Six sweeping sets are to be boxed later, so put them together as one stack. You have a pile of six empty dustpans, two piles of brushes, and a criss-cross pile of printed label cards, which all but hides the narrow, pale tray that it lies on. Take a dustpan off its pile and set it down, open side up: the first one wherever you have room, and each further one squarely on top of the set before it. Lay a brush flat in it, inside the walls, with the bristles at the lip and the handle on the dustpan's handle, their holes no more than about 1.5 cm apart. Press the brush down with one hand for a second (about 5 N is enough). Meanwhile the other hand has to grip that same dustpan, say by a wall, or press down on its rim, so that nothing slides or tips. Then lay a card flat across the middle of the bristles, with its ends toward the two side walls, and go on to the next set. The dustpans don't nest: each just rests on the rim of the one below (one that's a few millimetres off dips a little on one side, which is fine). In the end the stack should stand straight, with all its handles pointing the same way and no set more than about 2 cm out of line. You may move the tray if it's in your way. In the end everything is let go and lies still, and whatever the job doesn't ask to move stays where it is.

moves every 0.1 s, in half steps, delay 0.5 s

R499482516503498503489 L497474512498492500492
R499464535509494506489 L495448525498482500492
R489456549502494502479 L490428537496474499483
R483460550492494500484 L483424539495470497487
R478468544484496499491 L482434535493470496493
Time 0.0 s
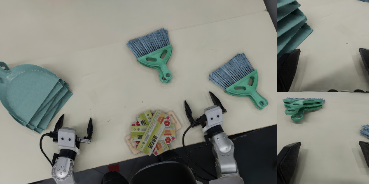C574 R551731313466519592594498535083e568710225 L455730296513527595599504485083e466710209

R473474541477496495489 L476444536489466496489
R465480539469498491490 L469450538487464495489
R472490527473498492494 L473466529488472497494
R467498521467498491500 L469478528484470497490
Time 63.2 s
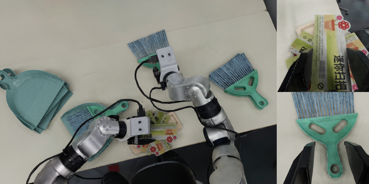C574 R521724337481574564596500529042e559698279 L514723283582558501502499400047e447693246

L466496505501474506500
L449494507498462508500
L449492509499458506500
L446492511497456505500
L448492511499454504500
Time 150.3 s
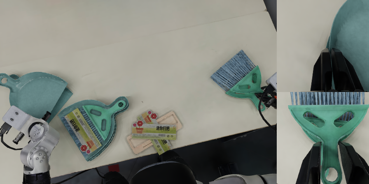C574 R597722315459577548577501564025e598672250 L417719293441569542559501581003e443695229

L521488515495542497498
L522490511497542497498
L526494512497544497498
L527496510496544499498e493480503
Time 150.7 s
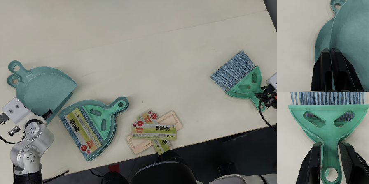C574 R597722315459577548577501564025e598672250 L422715298456571555578500562003e440690230

L527498510496544499498
L525502505496542499498
L525500505498542502498
L529500506498544500498
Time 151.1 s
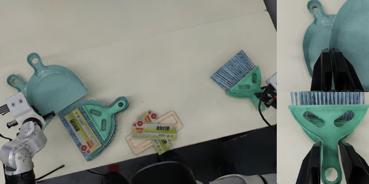C574 R597722315459577548577501564025e598672250 L426711300473572564592499539003e438686231

L529500508500544500498
L529500506500544500498
L529502506500544500498
L529502506502544500498
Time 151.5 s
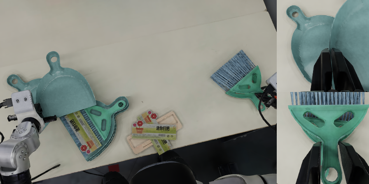C574 R597722315459577548577501564025e598672250 L430711301491573568599499514003e437682231

L528504504502544500498
L524506503502542500498
L524504503502542500498
R470494496502490502490 L522504503502542500498
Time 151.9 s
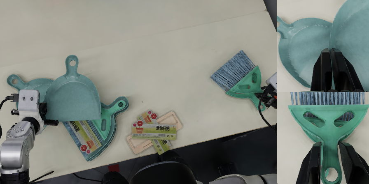C574 R597722315459577548577501564025e598672250 L436710302511573568599498486003e436678230

R442486492503478505490 L520504500502542500498
R418478491507468508490 L516506499502538500498
R411472493509466508490 L516508499500534500498
R415474494507468506490 L514506501500530500498
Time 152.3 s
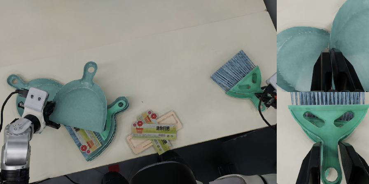C574 R597722315459577548577501564025e598672250 L442710303529572563592498460003e435675230

R416476492507468506490 L512504501500528500498
R416478490505468505490 L513506499500528500498
R419480489503470507490 L513506499500526500498
R419480489503470505490 L512506501500528498498
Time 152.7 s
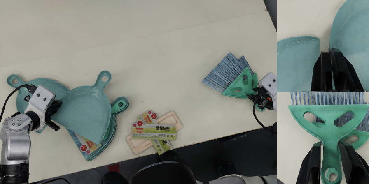C574 R587720313450576543566502575025e599670249 L446711303544571555579498439003e436675233

R417484486501468504490 L512506501500528498498
R420488483501468504490 L510506500500528498498
R420490483499470504490 L508504500500524500498
R418494480497470503490 L506504499500520500498
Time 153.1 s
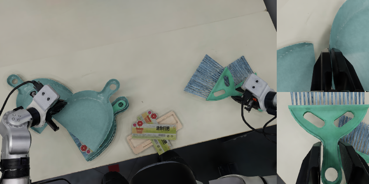C574 R573716312441573535551500586025e599669250 L449711303553571546567499426003e436676236

R420494481496470501490 L506504499500518500498
R423498477494470501490 L502514500500510500498
R423504475494468499490 L500522502
R427504476495468497490 L498526502
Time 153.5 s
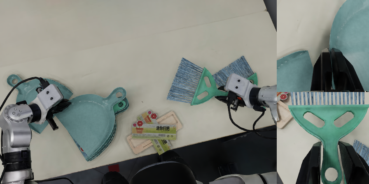C574 R559713311434571524534499594025e598668254 L452712303561570537553499415003e437677240

R427504478495468495490 L498524502
R427504478495468495490 L498518502
R429504480497470495490 L498514502
R429504480499468494490 L498512500
